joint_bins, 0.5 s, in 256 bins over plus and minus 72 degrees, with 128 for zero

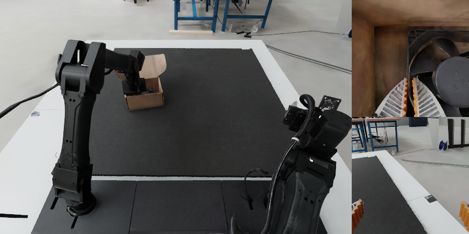R joints -32 7 7 -7 -8 -1, 212 -403 233, 88 -46 -10, -46 -89 0, 90. L joints -12 131 95 -32 -11 -24, 514 207 49, 40 10 -91, 23 -97 -1, 6. Camera -207 0 635, 70 2 -72, 1 -100 -1

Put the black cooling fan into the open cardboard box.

128 128 128 128 128 128 255 128 129 130 126 129 128 46
